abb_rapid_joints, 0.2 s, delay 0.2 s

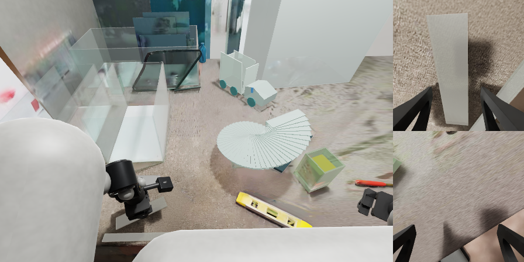R joints 37 16 57 -141 58 89 20, 270 -439 98, 35 -23 -91, -54 -84 0, 89. L joints -19 71 -58 -129 3 61 -30, 325 241 38, 1 0 -100, -93 -37 -1, 53. Torso joints 703. Base. Camera 65 58 650, 70 1 -71, -1 -100 -2
T_ROB_R: MoveAbsJ [36.9,15.5,57.3,-140.9,57.9,89.5,19.5], vmax, fine, tool0;
T_ROB_R: g_MoveTo 89.1;
T_ROB_L: MoveAbsJ [-19.3,70.8,-57.7,-128.6,3.2,60.9,-30.0], vmax, fine, tool0;
T_ROB_L: g_MoveTo 53.4;
Set_torso [703.0];
Set_base [0.0,0.0,0.0];

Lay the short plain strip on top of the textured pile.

T_ROB_L: MoveAbsJ [-18.6,70.3,-55.9,-126.6,4.8,60.4,-29.7], vmax, fine, tool0;
T_ROB_L: g_MoveTo 54.5;
Set_base [-0.2,0.2,0.0];
